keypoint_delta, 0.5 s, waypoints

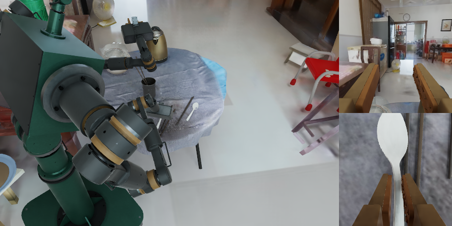R -43 870 894, 13 84 53, 97 1 -25, 8. L -191 515 1236, -31 -21 93, 95 0 32, 29. Camera 926, 0 69 73, 100 0 0

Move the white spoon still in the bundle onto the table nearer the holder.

R465496529490498501476498509
